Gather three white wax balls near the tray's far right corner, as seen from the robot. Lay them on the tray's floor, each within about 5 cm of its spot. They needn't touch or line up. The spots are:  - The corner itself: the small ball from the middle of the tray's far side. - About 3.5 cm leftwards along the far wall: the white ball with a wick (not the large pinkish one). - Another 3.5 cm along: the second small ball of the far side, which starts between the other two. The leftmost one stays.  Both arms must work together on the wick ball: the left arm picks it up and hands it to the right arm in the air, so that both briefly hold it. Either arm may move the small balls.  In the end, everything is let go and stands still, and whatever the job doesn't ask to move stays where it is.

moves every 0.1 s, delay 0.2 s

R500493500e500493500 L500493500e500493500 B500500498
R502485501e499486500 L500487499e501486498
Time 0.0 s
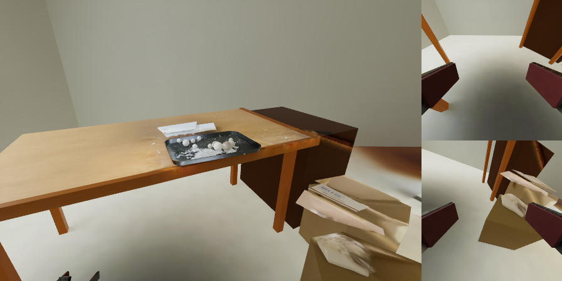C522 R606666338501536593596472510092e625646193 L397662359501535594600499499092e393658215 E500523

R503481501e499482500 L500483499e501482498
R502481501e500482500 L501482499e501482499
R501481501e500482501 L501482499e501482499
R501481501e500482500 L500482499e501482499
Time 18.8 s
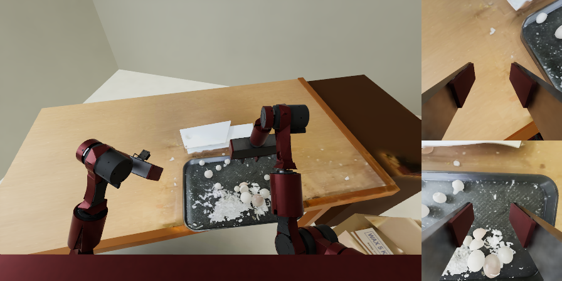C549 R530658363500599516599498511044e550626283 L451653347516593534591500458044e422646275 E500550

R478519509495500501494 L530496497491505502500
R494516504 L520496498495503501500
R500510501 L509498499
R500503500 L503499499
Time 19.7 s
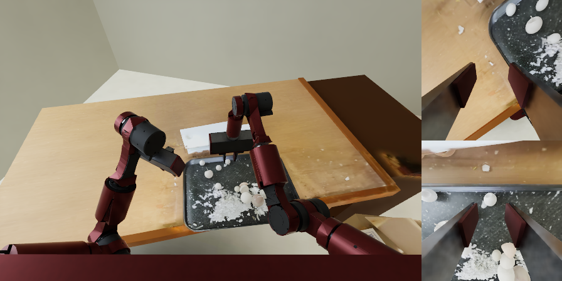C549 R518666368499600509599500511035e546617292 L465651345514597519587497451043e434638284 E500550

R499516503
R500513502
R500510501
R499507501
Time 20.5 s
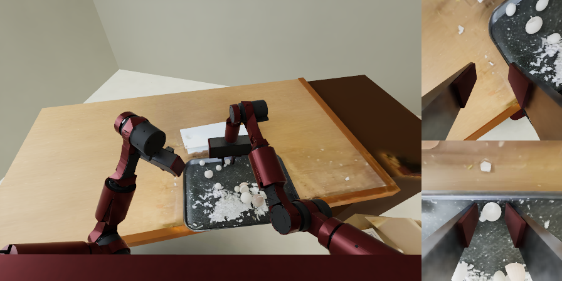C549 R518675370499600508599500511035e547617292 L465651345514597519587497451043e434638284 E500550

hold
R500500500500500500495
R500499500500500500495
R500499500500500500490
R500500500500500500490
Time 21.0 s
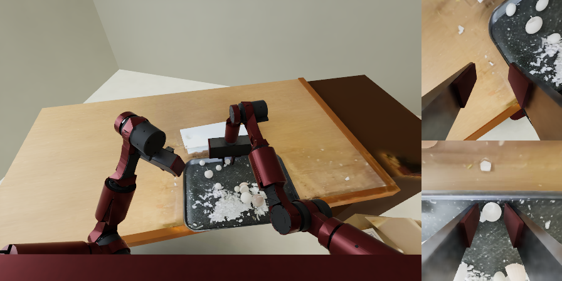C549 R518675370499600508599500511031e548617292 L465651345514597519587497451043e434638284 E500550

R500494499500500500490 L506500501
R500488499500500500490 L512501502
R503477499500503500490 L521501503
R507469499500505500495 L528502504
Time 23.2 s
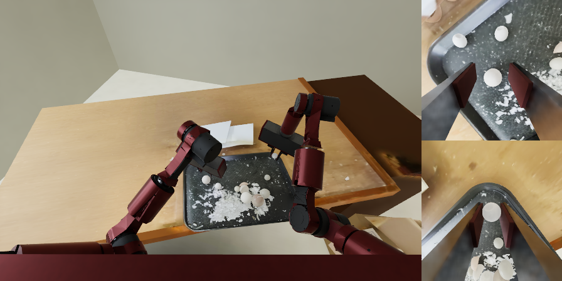C549 R565665370500600509583505444021e562626293 L497663351515597519587496451043e447633282 E500550

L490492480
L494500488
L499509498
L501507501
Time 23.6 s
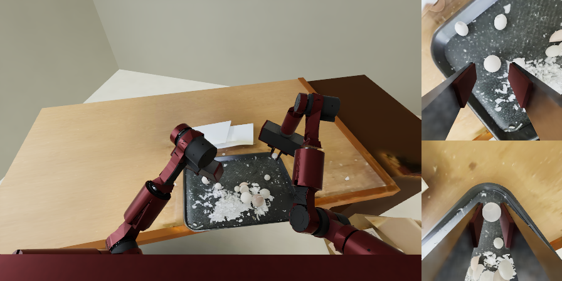C549 R565665370500600509583505444021e562626293 L494661345515597519587496451043e447635279 E500550

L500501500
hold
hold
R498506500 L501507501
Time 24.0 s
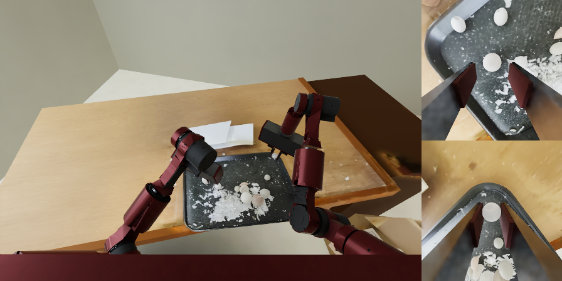C549 R565665370500600509583505444021e562626293 L494663345515597519587496450043e446636278 E500550

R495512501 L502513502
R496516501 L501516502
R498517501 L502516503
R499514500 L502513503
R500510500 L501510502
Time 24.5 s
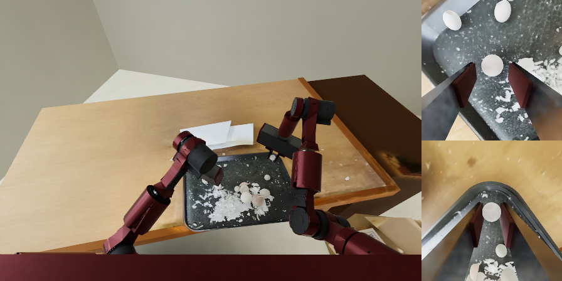C549 R563671371500600509583505444021e562627292 L495669346515597519587497450043e445637277 E500550

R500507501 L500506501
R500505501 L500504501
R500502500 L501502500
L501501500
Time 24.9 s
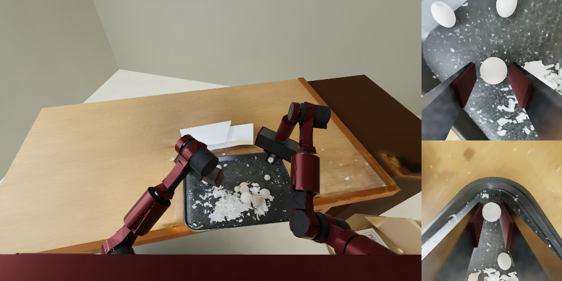C549 R563675371500600509583505444021e562628291 L495672347515597519587497450043e444637277 E500550

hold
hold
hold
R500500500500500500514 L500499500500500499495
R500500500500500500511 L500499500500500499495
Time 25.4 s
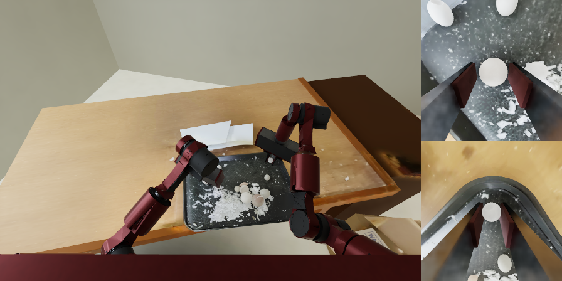C549 R563675371500600509583505444021e562628290 L496673347515597519587497450043e444638277 E500550

L500499500500500500490
L500500500500500500490
L500500500500500500490
L500499500500500500490
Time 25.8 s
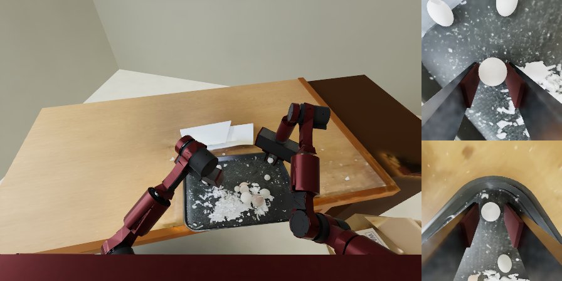C549 R563675371500600509583505444033e562628290 L496673347515597519587496451032e444638276 E500550

L499499500500500500490
L499500500500500500495
L500500500500500500495
L500499500500500500495
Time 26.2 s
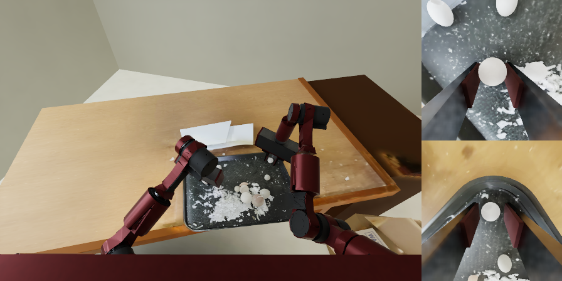C549 R563675371500600509583505444033e562628290 L496673347515597519587496451032e444638276 E500550

L500499500500500500505
R500494500 L499495499
R500489499 L499489499
R500479499500499503500 L499480498500500498500
R499471498500499505500 L498473497501501497500
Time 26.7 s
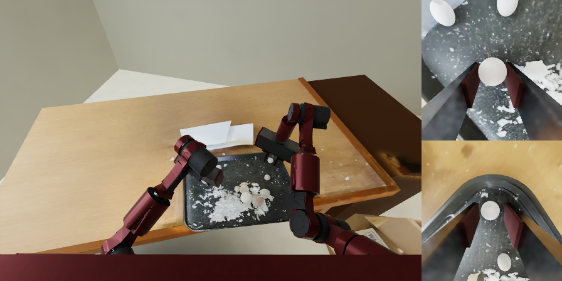C549 R563673370500600508583505444033e562627291 L495672346515597519587496451032e444637277 E500550

R494466497501497514500 L504470499502503491500
R489464495501494523500 L510469502503505485500
R483467492501493528500 L518474506504506481500
R477469490501493530500 L524480509504507479500
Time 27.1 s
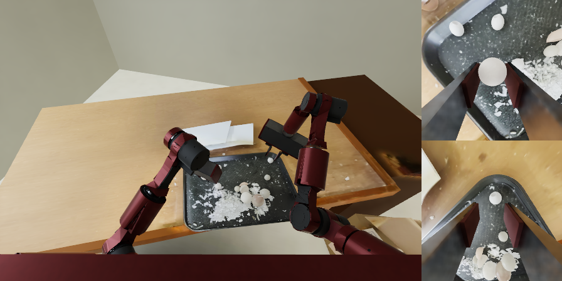C549 R560660369479597508583522449032e563625294 L496659346528594520584486447032e444637276 E500550

R473474487501493531500 L527486512504508478500
R470477486501493531500 L528489513504508478500
R468480487501493530500 L529493513504507478500
R466483487502493529500 L529495514504507478500
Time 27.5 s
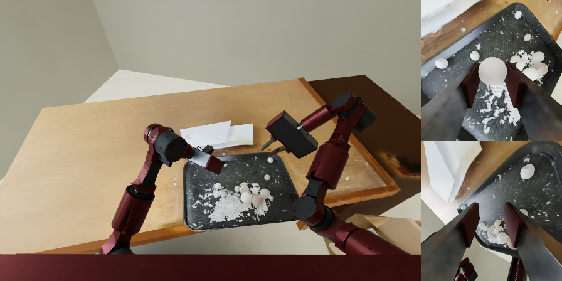C549 R549648364438578506569558457032e563624296 L508652351559578521568465436032e443639275 E500550

R465491489501495522500 L529496514504507479500
R465498491500496515500 L529496514504506480500
R473503495500498507500 L522497511502504486500
R483506498 L515498508501502492500
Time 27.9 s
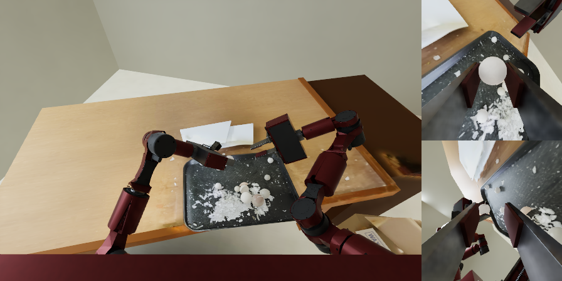C549 R535644360416554501549579464032e560624293 L521651356582554517547451427032e440640274 E500550

R492504500 L508497504501501497500
R498501500 L502499501
hold
hold
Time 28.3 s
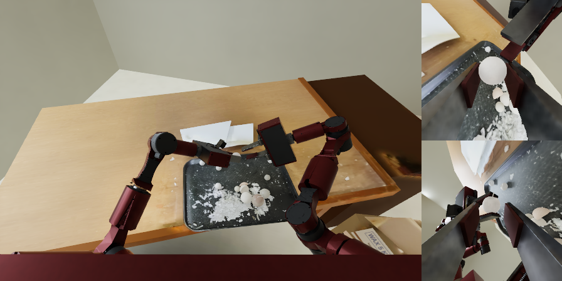C549 R531646359415552501548580464032e557624291 L525651358586549516543448426032e440640275 E500550

hold
R494502500500500500514
R488505500500500500514
R485507500
R485508500
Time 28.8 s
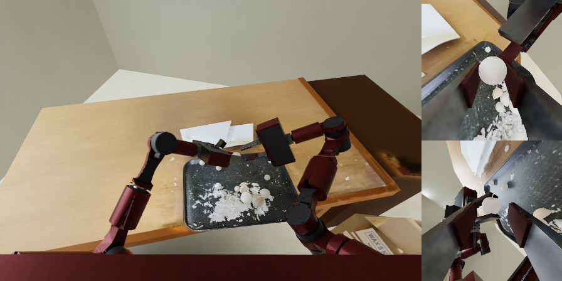C549 R529647360415552502548580464047e557624290 L525651358586549516543448426032e440640275 E500550

R489506500
R492504499
R494503500
R495503500
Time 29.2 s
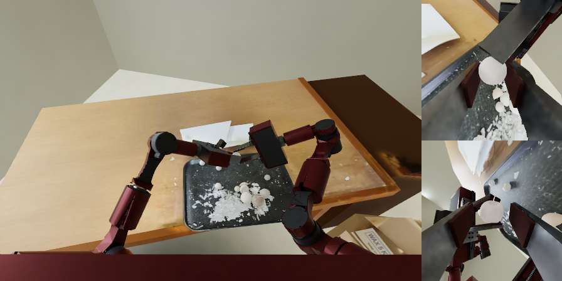C549 R524649360415552502548580463047e555624289 L525651358586549516543448426032e440640275 E500550

R497501500
hold
hold
hold
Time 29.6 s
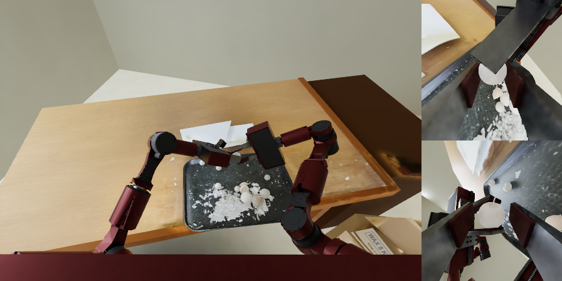C549 R522650360415552501548580463047e554624288 L525651358586549516543449426032e440640275 E500550

R500500500500499500495
R500499500500500500495
R501499500500500500490
R500500500500500500490
R500500500500500500490
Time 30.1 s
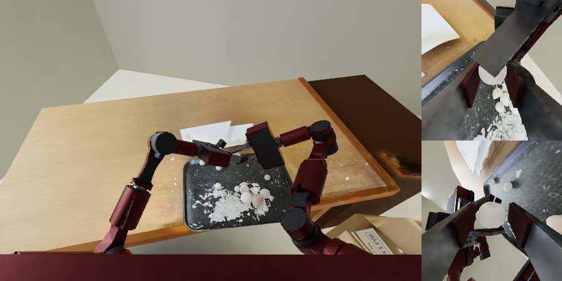C549 R522650360415552501548580464038e554624288 L525651358586549516543449426032e440640275 E500550

R500499500500500500490
R500499500500500500490
R500500500500500500490
R500500500500500500495
